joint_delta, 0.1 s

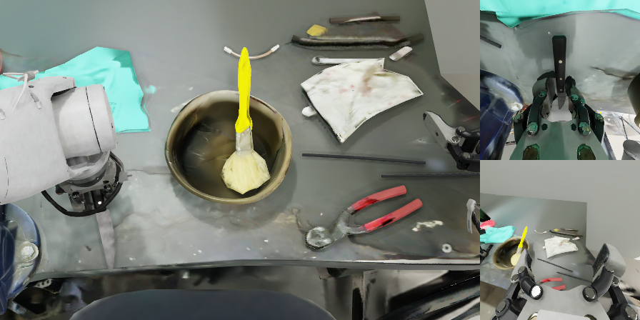R joints -81 -43 121 -130 -27 1 63, 459 -352 259, 94 24 -25, 25 -97 1, 120. L joints 134 84 -117 -92 -98 33 -31, 427 127 12, 1 1 -100, 25 -97 0, 16. Camera 147 -7 875, 36 -9 -93, -4 -100 8

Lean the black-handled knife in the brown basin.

L494500499502501503486484
